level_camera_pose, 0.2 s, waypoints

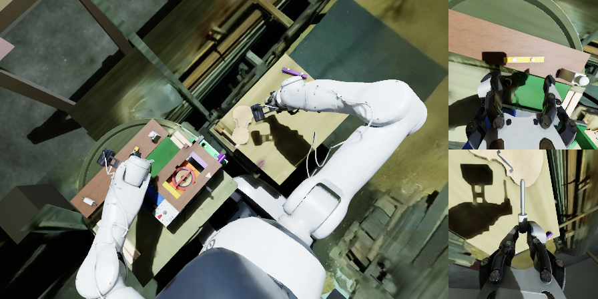R 215 981 305, -14 98 14, -36 -18 91, 16. L -409 1001 51, -42 88 21, 45 0 89, 84. Camera 1132, 0 99 10, 100 0 0
R554745326486598514464482591016 L398750263458588521545500589084

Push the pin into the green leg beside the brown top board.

R547743325485598512460483590000
